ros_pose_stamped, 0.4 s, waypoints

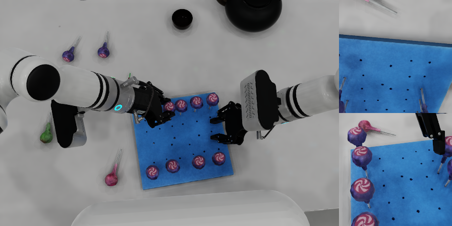R 317 -101 24, 6 58 -81, 100 -10 1, 31. L 353 3 80, 11 -57 -81, 98 19 0, 23. Camera 103 20 774, 33 -3 -94, -8 -100 0
right_pose: {position: {x: 0.3167, y: -0.1011, z: 0.0243}, orientation: {x: -0.704, y: -0.640, z: -0.230, w: 0.205}}
right_gripper: {position: 0.0310}
left_pose: {position: {x: 0.3534, y: 0.0028, z: 0.0796}, orientation: {x: 0.606, y: 0.734, z: -0.195, w: 0.236}}
left_gripper: {position: 0.0230}

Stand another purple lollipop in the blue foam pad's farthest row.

right_pose: {position: {x: 0.3148, y: -0.1038, z: 0.0213}, orientation: {x: -0.705, y: -0.641, z: -0.225, w: 0.203}}
right_gripper: {position: 0.0306}
left_pose: {position: {x: 0.3537, y: 0.0027, z: 0.0764}, orientation: {x: 0.607, y: 0.733, z: -0.195, w: 0.236}}
left_gripper: {position: 0.0122}
